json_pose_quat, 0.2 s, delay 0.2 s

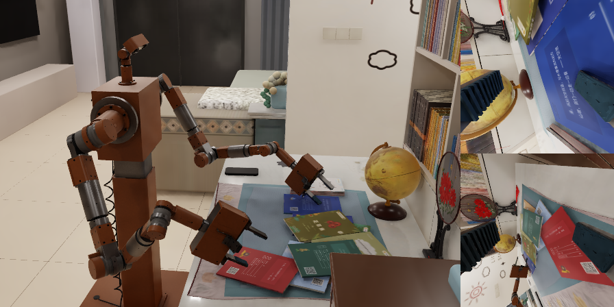R 516 -539 161, 79 29 -54, -51 -18 -84, 88. L 757 81 57, 73 -45 -51, -43 28 -86, 87. Base. Head 0 52. Camera 599 -1719 877, -12 93 -34, 99 12 0
{"right": {"position": [0.516, -0.539, 0.161], "rotation": [0.392, -0.719, 0.505, -0.272], "gripper": 0.088}, "left": {"position": [0.757, 0.081, 0.057], "rotation": [0.245, -0.419, 0.762, -0.429], "gripper": 0.087}, "base": [0.000, 0.000, 0.000], "head": [0.001, 0.908]}

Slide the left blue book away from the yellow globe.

{"left": {"position": [0.732, 0.081, 0.057], "rotation": [0.243, -0.419, 0.763, -0.428], "gripper": 0.088}, "head": [0.000, 0.905]}
